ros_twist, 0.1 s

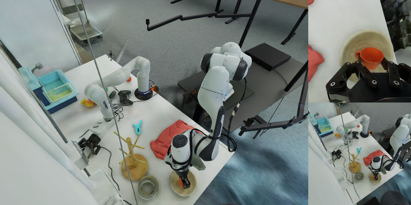R 626 377 45, 0 28 -96, 26 93 27, 57. Camera 912 525 1049, -35 -55 -76, -85 53 0

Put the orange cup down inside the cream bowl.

twist: {linear: {x: -0.013, y: -0.006, z: 0.009}, angular: {x: 0.00, y: 0.00, z: 0.00}}
gripper: {position: 0.074}
